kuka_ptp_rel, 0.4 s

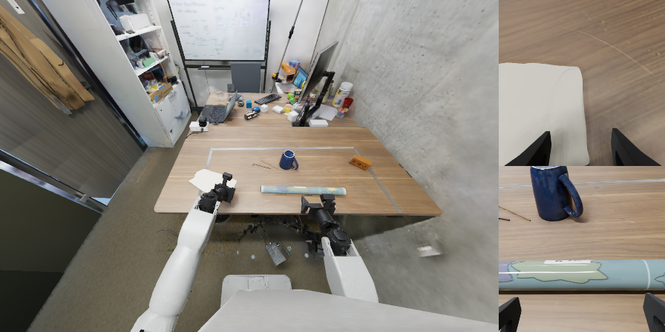R joints 30 -3 -2 125 -5 -25 0, 453 -241 94, 94 1 -34, 0 -100 -3, 89. L joints -8 17 -10 -110 6 50 13, 543 158 32, 68 -30 -67, -40 -92 0, 44. Torso joints -205. Camera 159 60 699, 63 -1 -78, 0 -100 0

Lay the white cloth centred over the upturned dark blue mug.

L: PTP_REL {A1 -0.30, A2 -0.34, A3 -0.13, A4 1.16, A5 0.32, A6 -1.03, A7 -1.16}
L: GRIP(44.7)
